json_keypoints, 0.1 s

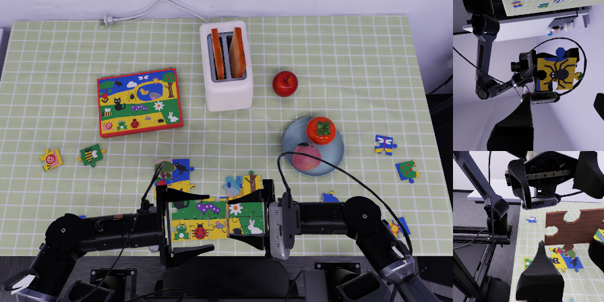R 165 -19 265, 3 95 -30, 100 -1 8, 56. L 158 35 312, 9 -99 -12, 99 7 14, 79. Camera 149 -3 848, 25 -1 -97, -2 -100 0
{"right": {"points": [160.9, -133.1, 300.3, 127.2, -18.1, 261.6, 203.0, -18.9, 267.8]}, "left": {"points": [148.1, 153.6, 325.7, 207.4, 38.3, 318.6, 109.3, 31.5, 304.6]}}

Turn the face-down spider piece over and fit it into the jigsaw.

{"right": {"points": [160.9, -133.0, 300.2, 130.3, -18.1, 261.8, 199.7, -18.8, 267.6]}, "left": {"points": [157.4, 135.6, 321.2, 209.5, 16.6, 316.0, 110.2, 15.7, 304.1]}}
